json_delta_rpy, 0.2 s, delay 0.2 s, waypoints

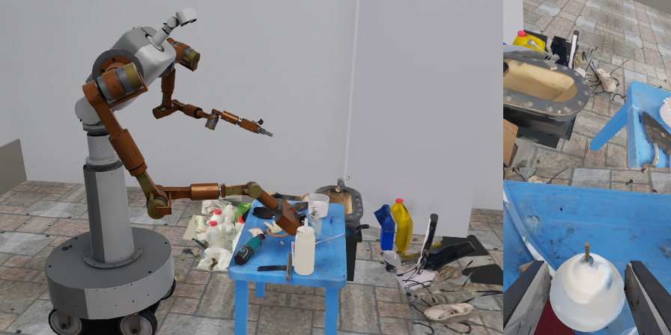R 618 -181 67, 76 5 -65, 7 -100 1, 33. L 426 453 266, 93 0 -37, 11 -96 27, 84. Camera 571 -1777 910, -10 93 -34, 99 10 0

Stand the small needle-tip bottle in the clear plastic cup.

{"right": {"position": {"x": -1.1, "y": -1.9, "z": 56.2}, "rotation": {"roll": 0.2, "pitch": 0.3, "yaw": 0.3}, "grip": 0.27}, "left": {"position": {"x": -0.2, "y": 0.0, "z": 0.0}, "rotation": {"roll": 0.0, "pitch": -0.1, "yaw": -0.1}}}
